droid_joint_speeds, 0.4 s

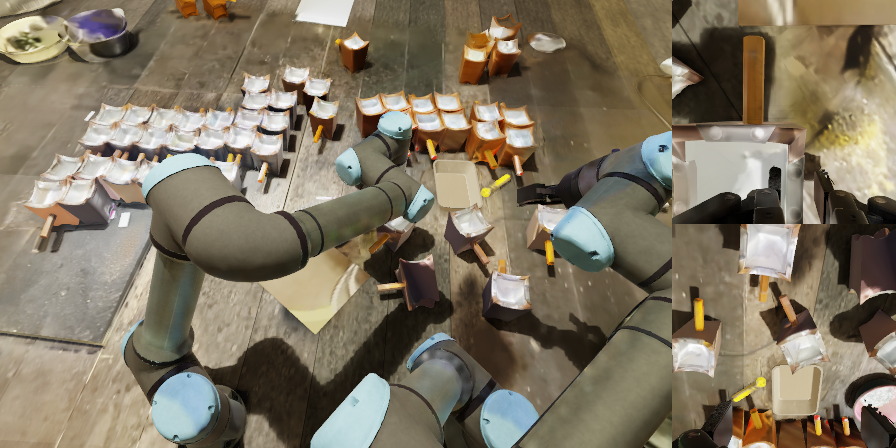R joints 44 -126 112 -96 -70 -42, 377 -371 400, 46 1 -89, 0 100 1, 88. L joints 44 -60 84 -114 -94 -6, 550 -97 111, -3 -4 -100, 64 77 -5, 26. Camera -101 21 1009, 55 2 -83, 5 -100 1

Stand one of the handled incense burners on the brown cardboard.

[0.00, 0.00, 0.00, 0.00, 0.00, 0.00, 0.00, 0.00, -0.01, -0.02, 0.03, -0.01, 0.00, 1.00]
